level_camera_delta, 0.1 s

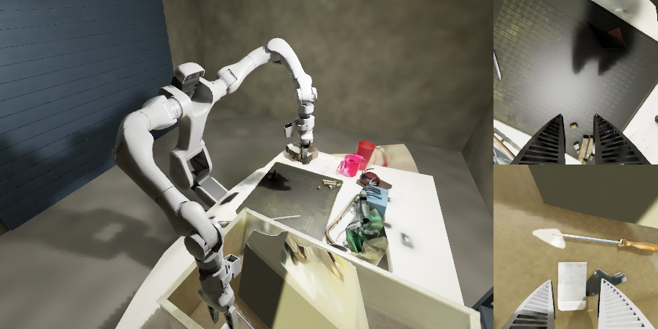R -67 838 356, 11 98 -18, 81 -20 -55, 64. L 290 706 1076, 10 100 0, -1 0 100, 41. Base. Camera 900, 0 56 83, 100 0 0

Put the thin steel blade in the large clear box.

R495465510500500501460 L500500500500500500501 B500500500
